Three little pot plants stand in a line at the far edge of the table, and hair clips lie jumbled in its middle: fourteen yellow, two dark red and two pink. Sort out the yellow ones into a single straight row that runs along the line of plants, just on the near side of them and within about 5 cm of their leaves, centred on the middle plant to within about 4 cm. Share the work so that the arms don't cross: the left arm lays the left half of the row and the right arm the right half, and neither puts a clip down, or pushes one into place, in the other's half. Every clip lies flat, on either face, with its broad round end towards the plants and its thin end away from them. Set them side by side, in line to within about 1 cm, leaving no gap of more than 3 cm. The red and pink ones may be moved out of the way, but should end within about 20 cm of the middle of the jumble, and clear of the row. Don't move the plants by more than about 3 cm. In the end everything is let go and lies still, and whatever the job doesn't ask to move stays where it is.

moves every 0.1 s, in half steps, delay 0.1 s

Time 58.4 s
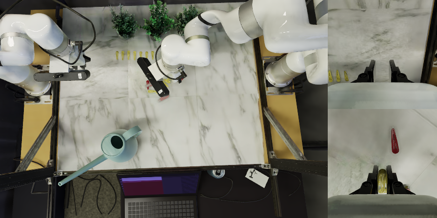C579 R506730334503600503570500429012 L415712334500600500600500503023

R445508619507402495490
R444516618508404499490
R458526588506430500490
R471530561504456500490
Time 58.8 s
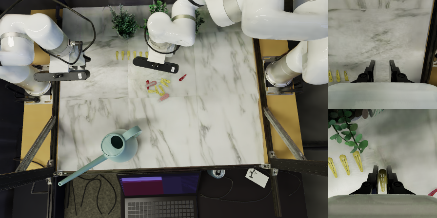C579 R495733357501600510599500489012 L415712334500600500600500503023

R486532529502476499490
R496530512
R499522503
R498514501
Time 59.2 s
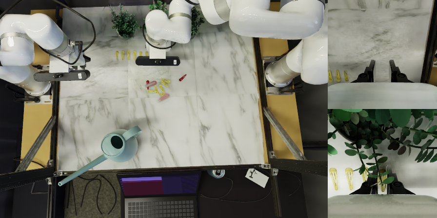C579 R494739361501599511600499500012 L415712334500600500600500503023

R498506501501500502514
R498502501501500502507
hold
hold
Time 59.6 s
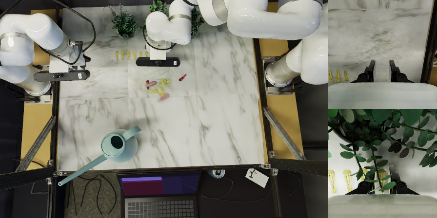C579 R494740361500599511600500500019 L415712334500600500600500503023

hold
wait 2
R498490501
R498482501
R500468494498496501500
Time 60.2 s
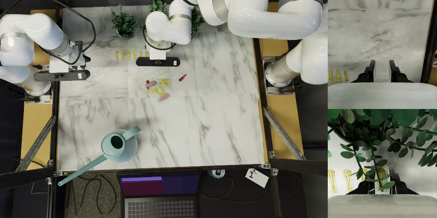C579 R494739361500599511600500500018 L415712334500600500600500503023

R502458484498490501500
R512458454496474501495
R520462427496460500495
R530476404495450498500
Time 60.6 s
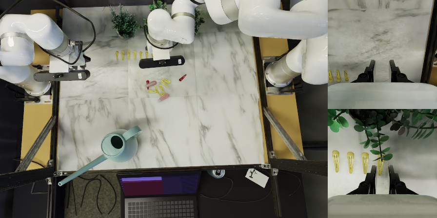C579 R496731352499600508598500519015 L415712334500600500600500503023

R534488391493442499500
R539498387492440497500
R537500388494440496500
R531502401494446496500
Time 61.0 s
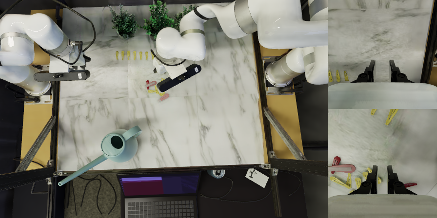C579 R503730329498600503580500560014 L415712334500600500600500503023

R528502415494454496500
R518500448497472497500
R508500473500488500500
R503500490
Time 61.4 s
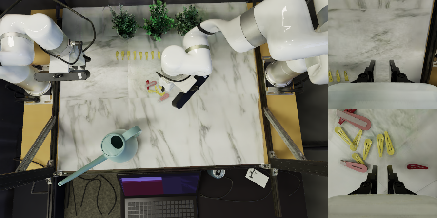C579 R507730317500600500565500576014 L415712334500600500600500503023

R502500495
hold
hold
R500510500
R500520500
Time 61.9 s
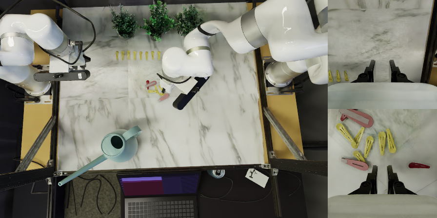C579 R507730317499600500564501577014 L415712334500600500600500503023

R503536501
R503544501
R504540500
R504532500
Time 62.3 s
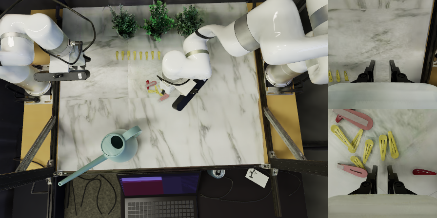C579 R507738317499600500564500577014 L415712334500600500600500503023

R502520499
R502512499
R497504503
R494502507
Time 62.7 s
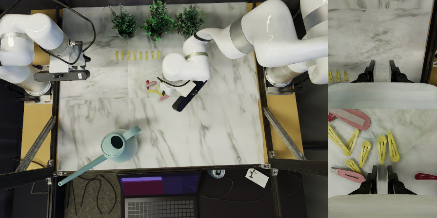C579 R507740317500600500564500577014 L415712334500600500600500503023

R487500512
R484502513
R484502513
R489502509
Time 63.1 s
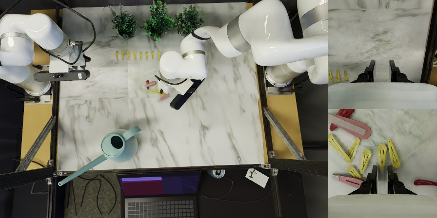C579 R504741319499600500564500577014 L415712334500600500600500503023

R493500505
R498502501
R500502500499500498486
R500502500499500498486
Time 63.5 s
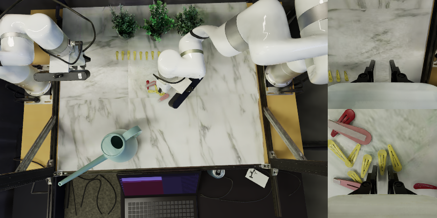C579 R504741320500600500564500577009 L415712334500600500600500503023

R498500501500500500492
R500502500500500500492
R500502500500500500492
hold
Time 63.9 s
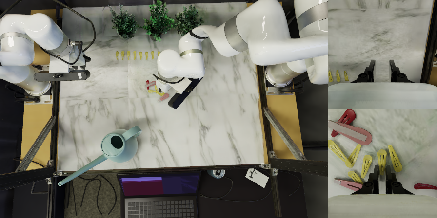C579 R503741320500600500564500577009 L415712334500600500600500503023

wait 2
R501490502
R501482502
R497466510500508500492
R496458517500514500492
R489456554501540502492
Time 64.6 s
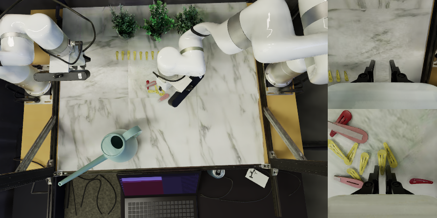C579 R504736322501600500568499573009 L415712334500600500600500503023

R488460589501566502492
R486484616501582502492
R485506623501590502492
R492526598500570500492
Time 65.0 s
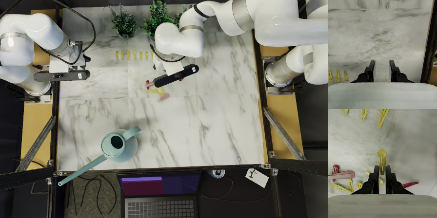C579 R501732344500600500598500521009 L415712334500600500600500503023

R493532568500548500492
R496534534500524500492
R498532512500506500492
R502524499
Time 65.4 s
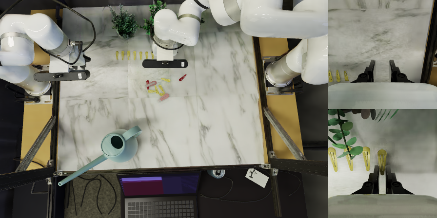C579 R500738353500600500600500500009 L415712334500600500600500503023

R502518499
R500508500500500500514
R500504500499500498507
R499500498500500500505
